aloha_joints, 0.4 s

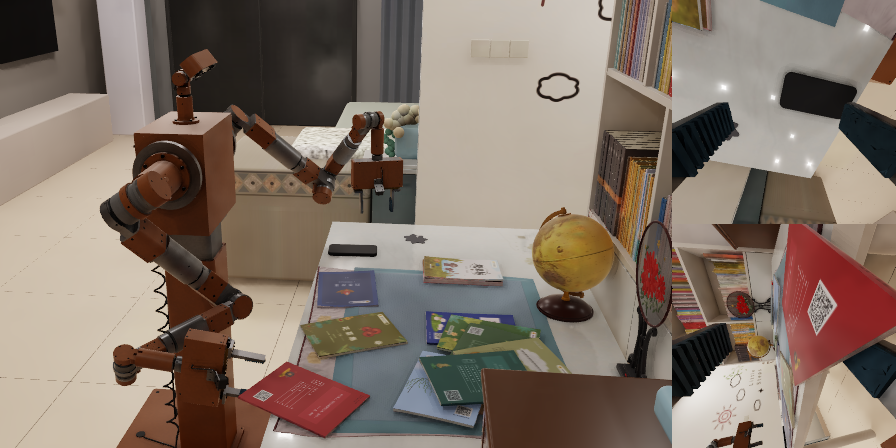R joints 124 -117 49 -124 64 133 -20, 261 -432 43, 98 8 -17, -17 -1 -99, 84. L joints -134 -68 115 -111 -51 136 29, 468 411 153, 1 0 -100, -97 -26 -1, 88. Torso joints 65. Base. Head 0 52. Camera 584 -1724 877, -11 93 -34, 99 11 0
[-2.340, -1.193, 2.008, -1.942, -0.883, 2.377, 0.499, 1.00, 2.166, -2.046, 0.861, -2.172, 1.118, 2.325, -0.354, 0.95, 0.065, 0.000, 0.000, 0.000, 0.000, 0.908]

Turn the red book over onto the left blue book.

[-2.340, -1.193, 2.008, -1.942, -0.883, 2.377, 0.499, 1.00, 2.197, -2.029, 0.908, -2.209, 1.122, 2.368, -0.340, 0.48, 0.065, 0.000, 0.000, 0.000, 0.000, 0.905]
